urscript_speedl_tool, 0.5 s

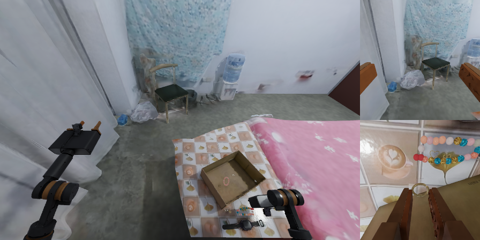R 421 787 167, 0 99 15, -100 1 -6, 14. L -420 412 402, 1 -1 100, 100 0 -1, 72. Base. Camera 875, 0 69 72, 100 0 0

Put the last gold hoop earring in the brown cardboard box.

speedl(in_tool([-0.209, 0.051, -0.076, -0.06, 0.25, -0.54]), a=5) # right
rq_move(215) # right
speedl(in_tool([0.000, 0.001, 0.001, 0.00, 0.00, 0.00]), a=5) # left
rq_move(0) # left
set_base([0.000, 0.000, 0.000])
